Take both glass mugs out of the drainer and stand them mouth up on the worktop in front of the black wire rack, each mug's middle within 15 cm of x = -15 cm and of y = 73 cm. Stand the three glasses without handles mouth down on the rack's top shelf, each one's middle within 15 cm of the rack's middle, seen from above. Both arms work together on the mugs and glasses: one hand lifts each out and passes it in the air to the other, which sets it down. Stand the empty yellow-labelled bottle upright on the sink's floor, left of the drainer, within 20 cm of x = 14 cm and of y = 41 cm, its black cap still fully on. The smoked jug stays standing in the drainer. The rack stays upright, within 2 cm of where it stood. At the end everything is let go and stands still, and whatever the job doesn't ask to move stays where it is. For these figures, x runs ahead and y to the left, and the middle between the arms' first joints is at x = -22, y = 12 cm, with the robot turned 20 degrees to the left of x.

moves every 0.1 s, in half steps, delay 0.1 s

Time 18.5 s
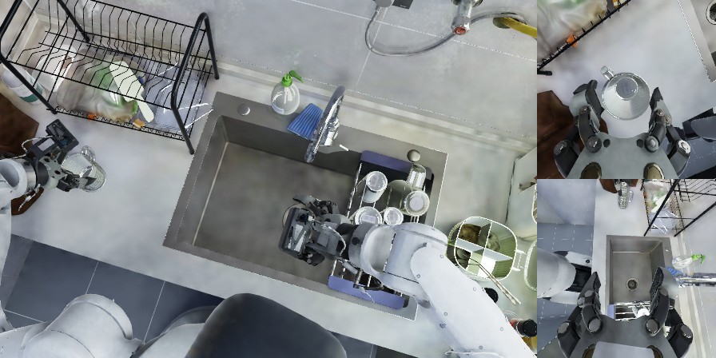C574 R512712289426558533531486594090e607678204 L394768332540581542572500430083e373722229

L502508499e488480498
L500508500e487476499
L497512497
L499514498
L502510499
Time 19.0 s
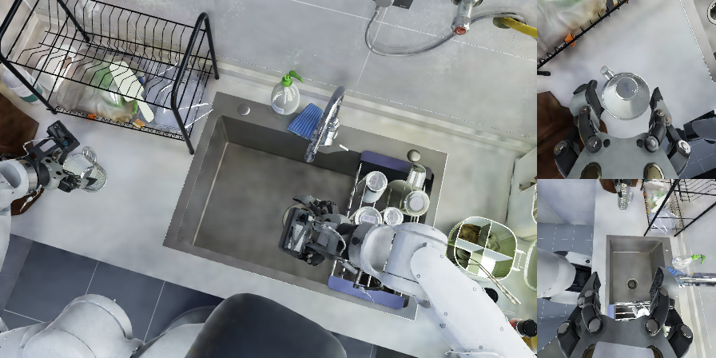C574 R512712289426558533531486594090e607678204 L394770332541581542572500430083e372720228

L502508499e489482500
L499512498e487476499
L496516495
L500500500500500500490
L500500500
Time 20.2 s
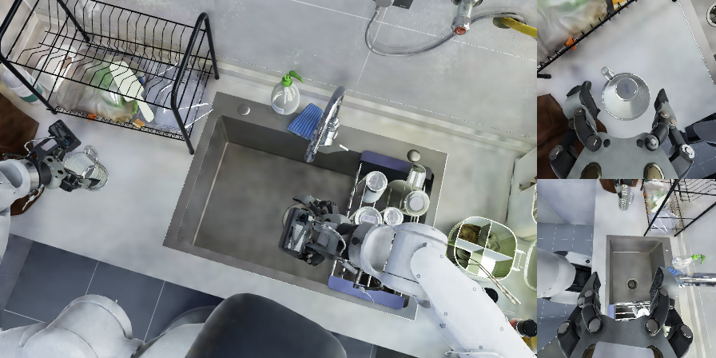C574 R512712289426558533531486594090e607678204 L395770333542580543572500430099e371718228

hold
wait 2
L498482496
L496464495
L500434494
L504416490e481452491
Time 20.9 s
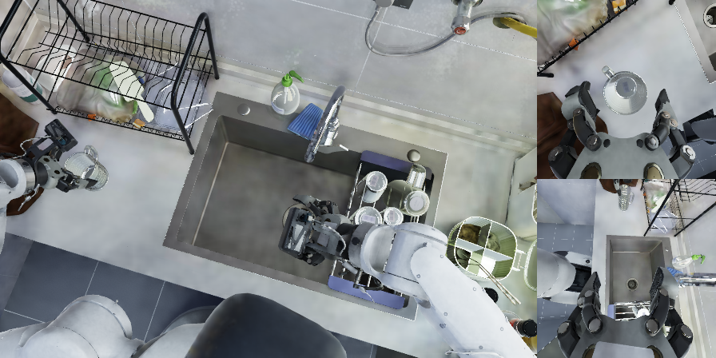C574 R512712289426558533531486594090e607678204 L395764331542580543572499431101e370715227

L530424483e486460486
L549442477
L537470485
L511488495
hold
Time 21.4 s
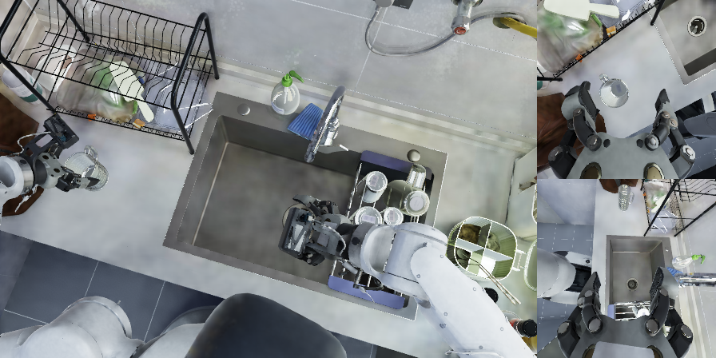C574 R512712289426558533531486594090e607678204 L402752328542580543571500430101e368709225

hold
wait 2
R502510506e499500503
R508540518492502497500e492498516
R519584535484502492500e482494536
R531626543477502486500e472492553
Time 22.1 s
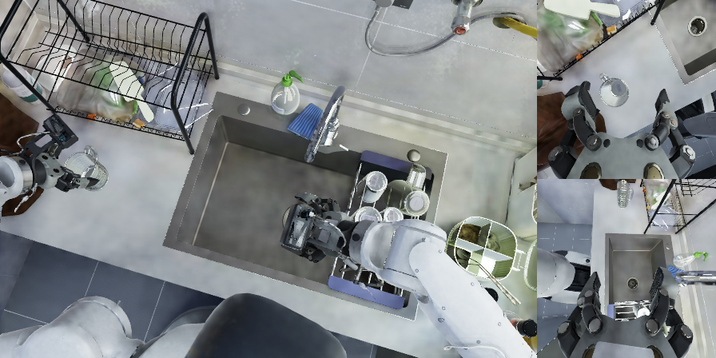C574 R514720292427561531531490594090e604678208 L402751328542580543572500430101e368709225

R552660547474504479500e464490563
R574680543471506471500e455488569
R602684535472506464500e449486569
R624670526478504457500e444486567
R641644521481504454500e443488561
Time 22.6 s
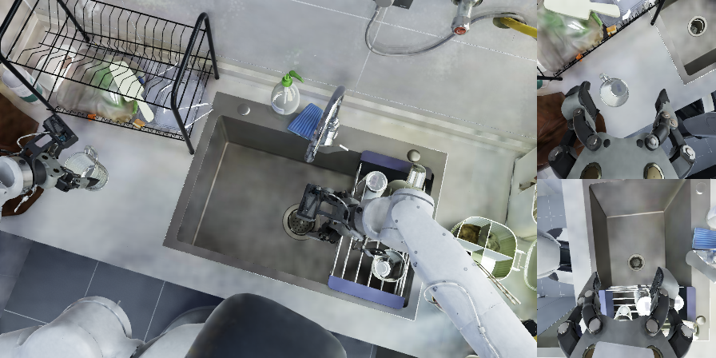C574 R535762301447583517535503594090e595675222 L402751328542580543572500430101e368709225

R644610518485502454500e444490554
R635574517491500458500e449490545
R608542513495498467500e459492532
R567520511497498477500e474496520
R528506505498500490500e487500510
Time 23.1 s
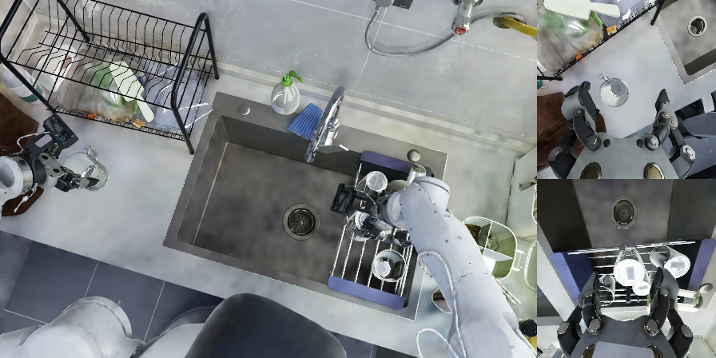C574 R565779305474596511536499593090e585673231 L402751328542580543572500430101e368709225

R505502502
hold
hold
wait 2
R498516496
R498530494
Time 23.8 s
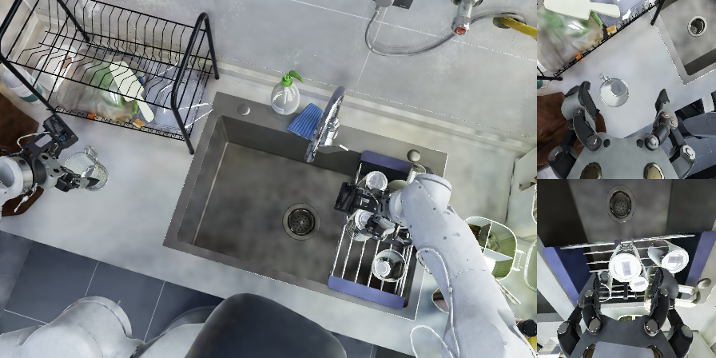C574 R565780305475596510536499593090e584674233 L402751328542580543572500430101e368709225

R498538494
R499536498
R500530500
R500524500
R500520500
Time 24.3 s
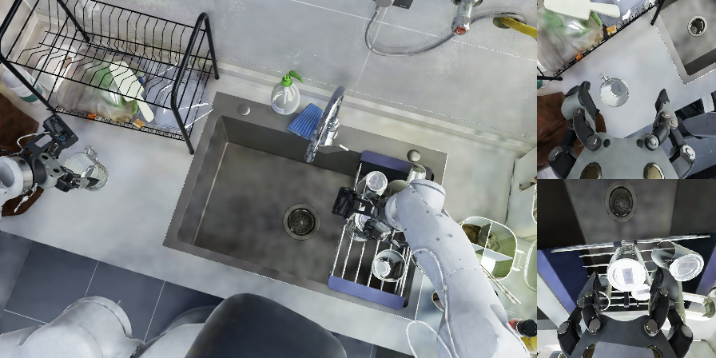C574 R565787304475596510536500593090e584678234 L402751328542580543572500430101e368709225

R500516500
R500516500
R501516502
R501516502
R500510500
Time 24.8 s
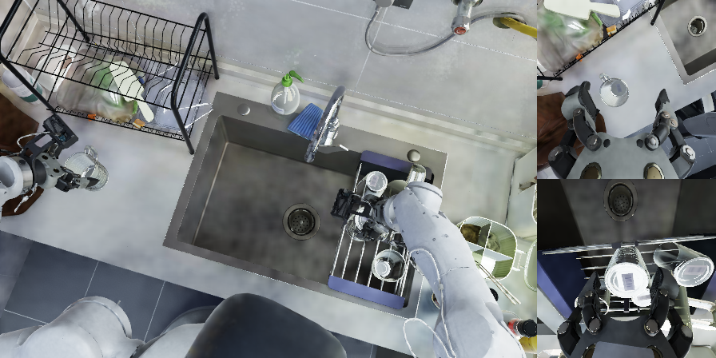C574 R565791304475596510536500593090e583681235 L402751328542580543572500430101e368709225

R500504500
Re493494505
Re493494505
hold
hold
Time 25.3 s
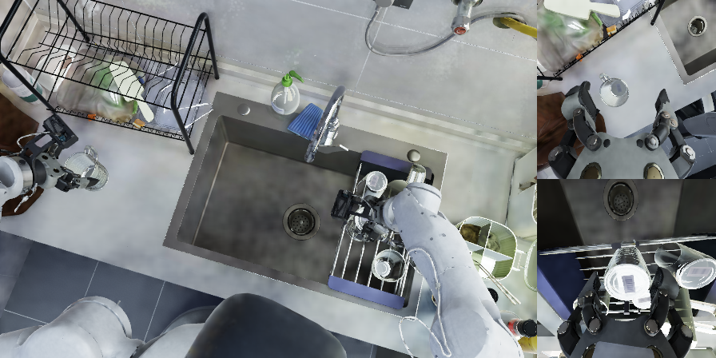C574 R565792304475596510536500593090e583681235 L402751328542580543572500430101e368709225

hold
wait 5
R498500501500498500460
R498500501500500500460
R500500500500500500460
R500500500500500500460
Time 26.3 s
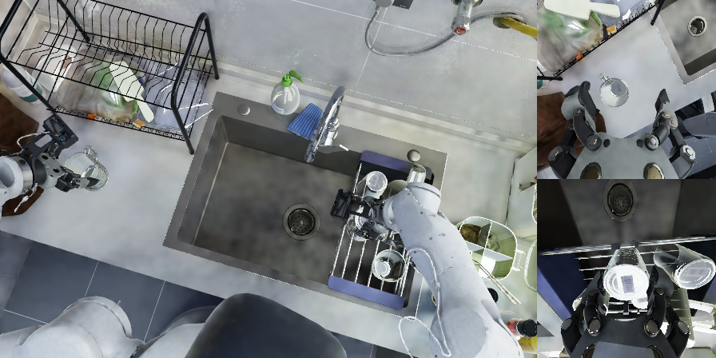C574 R565792304475596510536499593077e583681235 L402751328542580543572500430101e368709225

R500500500500500500460
R500500500500500500460
R500482500
R500464500
R502424504
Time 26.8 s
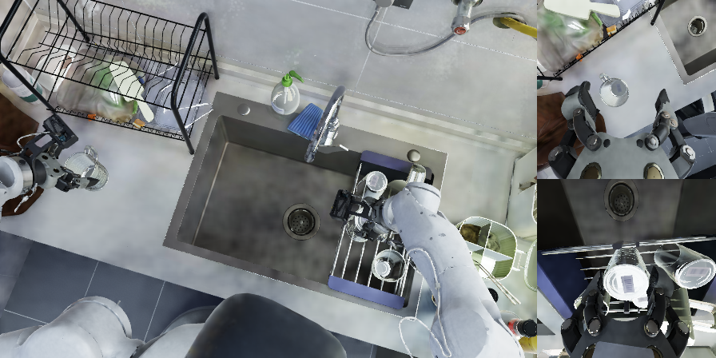C574 R565789304475597509536500593077e583677234 L402751328542580543572500430101e368709225

R504396505
R499380509
R496378506503502503490
R476384499503508512490
R463390494504516520490
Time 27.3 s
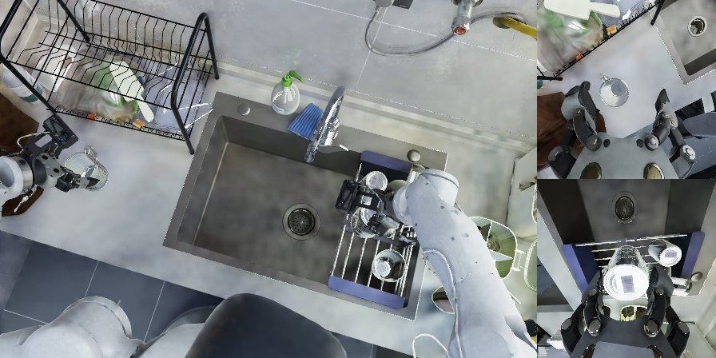C574 R563763303472596510539502592077e583663228 L402751328542580543572500430101e368709225

R447408487505520526490
R442420485503522529490
R438428481502520532490
R438428482504522531490
R438428482504522531490
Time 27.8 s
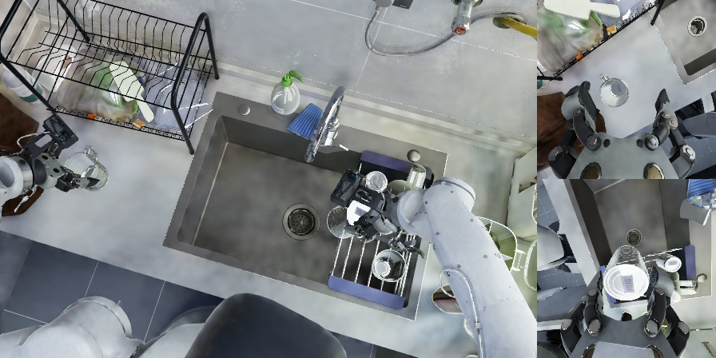C574 R548744299452586519554512583077e586652218 L402751328542580543572500430101e368709225

R436426481502522532490e530486446
R437426483503522533490e532492447
R434426482504522535490
R434426482505522533490
R435426480504520531490
